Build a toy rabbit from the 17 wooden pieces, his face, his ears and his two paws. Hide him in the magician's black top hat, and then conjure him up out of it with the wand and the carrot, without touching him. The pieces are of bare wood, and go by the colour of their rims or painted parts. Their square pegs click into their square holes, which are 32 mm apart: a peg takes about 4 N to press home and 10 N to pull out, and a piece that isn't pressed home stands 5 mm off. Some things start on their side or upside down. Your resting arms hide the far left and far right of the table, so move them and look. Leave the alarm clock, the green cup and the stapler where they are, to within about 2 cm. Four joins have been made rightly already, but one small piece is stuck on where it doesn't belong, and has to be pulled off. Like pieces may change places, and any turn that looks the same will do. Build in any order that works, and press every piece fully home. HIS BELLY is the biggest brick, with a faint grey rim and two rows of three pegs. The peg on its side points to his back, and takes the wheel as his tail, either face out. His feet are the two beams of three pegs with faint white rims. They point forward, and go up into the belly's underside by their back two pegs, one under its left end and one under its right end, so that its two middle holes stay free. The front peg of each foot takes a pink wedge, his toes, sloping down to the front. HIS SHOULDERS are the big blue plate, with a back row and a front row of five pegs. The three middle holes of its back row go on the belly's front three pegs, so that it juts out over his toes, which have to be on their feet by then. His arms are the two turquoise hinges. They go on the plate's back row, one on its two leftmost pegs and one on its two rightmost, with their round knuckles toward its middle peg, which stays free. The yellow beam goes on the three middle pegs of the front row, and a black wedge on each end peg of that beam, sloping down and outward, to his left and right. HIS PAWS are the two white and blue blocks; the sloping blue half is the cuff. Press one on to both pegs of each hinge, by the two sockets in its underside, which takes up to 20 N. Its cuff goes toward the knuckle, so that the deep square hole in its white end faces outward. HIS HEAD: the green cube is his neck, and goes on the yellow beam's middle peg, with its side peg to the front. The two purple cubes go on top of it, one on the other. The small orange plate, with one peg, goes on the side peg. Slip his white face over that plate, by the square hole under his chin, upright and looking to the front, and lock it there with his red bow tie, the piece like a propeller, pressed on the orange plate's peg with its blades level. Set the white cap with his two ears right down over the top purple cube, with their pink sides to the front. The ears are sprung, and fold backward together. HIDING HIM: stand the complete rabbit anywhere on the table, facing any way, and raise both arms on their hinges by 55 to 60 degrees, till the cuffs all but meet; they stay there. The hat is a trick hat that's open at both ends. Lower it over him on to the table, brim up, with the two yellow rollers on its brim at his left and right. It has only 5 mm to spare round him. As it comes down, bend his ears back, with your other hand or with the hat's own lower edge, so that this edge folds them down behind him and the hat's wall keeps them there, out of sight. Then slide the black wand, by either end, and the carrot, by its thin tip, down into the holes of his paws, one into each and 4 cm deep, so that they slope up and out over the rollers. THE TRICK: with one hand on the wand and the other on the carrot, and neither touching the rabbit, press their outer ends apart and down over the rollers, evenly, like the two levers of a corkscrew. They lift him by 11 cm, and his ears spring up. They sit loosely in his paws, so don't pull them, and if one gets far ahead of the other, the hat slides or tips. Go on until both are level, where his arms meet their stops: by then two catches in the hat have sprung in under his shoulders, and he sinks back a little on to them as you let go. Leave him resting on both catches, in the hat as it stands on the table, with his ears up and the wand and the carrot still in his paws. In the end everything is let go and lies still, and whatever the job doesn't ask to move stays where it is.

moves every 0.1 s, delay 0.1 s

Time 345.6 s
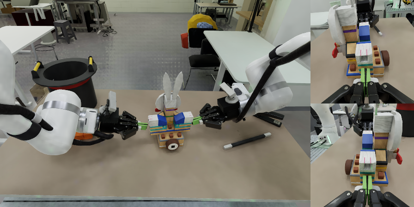C538 R535619370405528485485500599000e598510300 L493618363595527513514500401000e405507286

R499497500 L503497502
R499494500 L502495501
R498492499 L502493500
R497492499 L503493500
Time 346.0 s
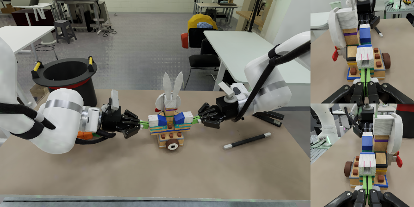C538 R535617370405527486485500599000e598510299 L494617364595527514514500401000e405507286

R496492498 L504492500
R495492498 L505492500
R495491498 L505491500
R496492498 L505492500
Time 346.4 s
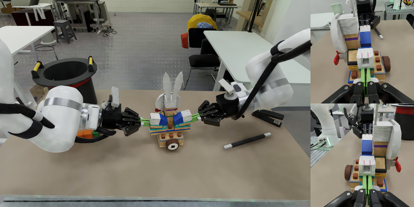C538 R534613370405527486485500599000e598509296 L495614364595527514514500401000e406506283

R496493498 L504492500
R496493498 L505492500
R495494498 L505493500
R495494498 L505494500
